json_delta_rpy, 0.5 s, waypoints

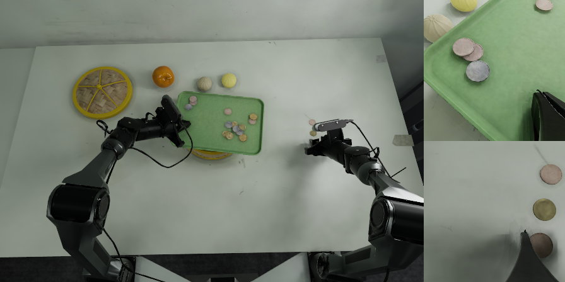R 386 -333 24, 55 11 -83, 20 -98 1, 35. L 433 104 81, 38 -65 -66, -86 -51 0, 0. Camera 55 14 912, 36 1 -93, -2 -100 -2

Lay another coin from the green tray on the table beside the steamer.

{"right": {"position": {"x": 6.9, "y": 37.4, "z": 74.4}, "rotation": {"roll": -0.1, "pitch": 2.6, "yaw": 0.8}, "grip": 0.34}, "left": {"position": {"x": 0.0, "y": -0.2, "z": 0.1}, "rotation": {"roll": -0.1, "pitch": 0.0, "yaw": -0.1}}}
